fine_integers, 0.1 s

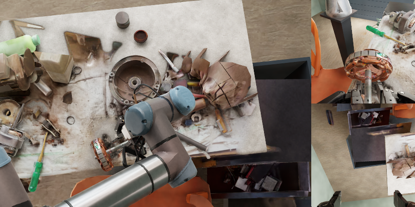R 375 -504 433, 48 -1 -88, 1 100 0, 88. L 378 109 77, -35 58 -73, 86 51 0, 29. Camera 274 -12 1276, 20 1 -98, 5 -100 0
37526,-50358,43309,129,26416,-39,8759,37822,10911,7719,-12103,-21263,-4716,2942

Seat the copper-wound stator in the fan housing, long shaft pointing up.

37528,-50358,43314,129,26415,-40,8760,37362,11720,6640,-12104,-21261,-4716,2980
